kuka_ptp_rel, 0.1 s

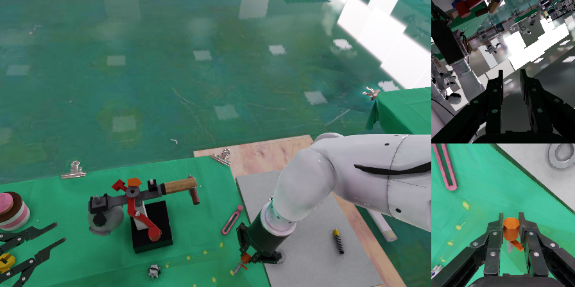R joints 102 -63 -117 56 102 52 -10, 420 -230 56, 4 7 -100, -79 -61 -8, 19. L joints -67 23 96 -69 -25 62 -94, 420 133 347, 53 -83 -17, 79 41 46, 22. Camera 220 -48 763, 63 -19 -75, -20 -98 7

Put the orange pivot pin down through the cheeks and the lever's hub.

R: PTP_REL {A1 0.14, A2 0.99, A3 0.01, A4 2.15, A5 -1.18, A6 -1.95, A7 -1.07}
R: GRIP(5.8)
L: PTP_REL {A1 -1.49, A2 0.54, A3 0.04, A4 -1.05, A5 0.62, A6 -4.10, A7 -0.73}
L: GRIP(22.2)
